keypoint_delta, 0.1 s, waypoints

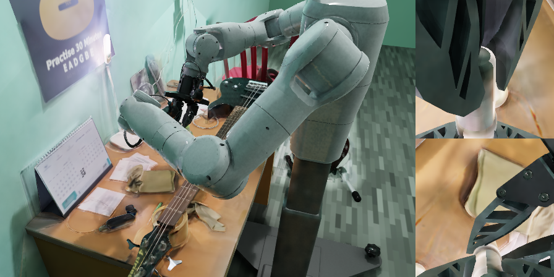R -87 616 953, -27 90 -35, -88 -38 -29, 18. L -105 663 943, 28 74 61, 79 18 -58, 15. Camera 775, 0 57 82, 100 0 0

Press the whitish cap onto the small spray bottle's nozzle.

R501499500515506504485493494 L499501499486499507510505489
